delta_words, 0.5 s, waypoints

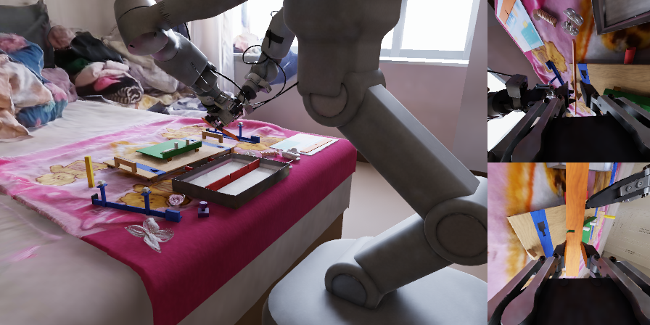R -101 355 1444, -66 61 -44, -39 -78 -48, 29. L -75 348 1377, 16 69 71, -67 60 -43, 22. Camera 466, 0 33 94, 100 0 0

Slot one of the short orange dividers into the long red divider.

R right 0 close 14 L right 3 down 13 away 11 tipaway 0 open 1
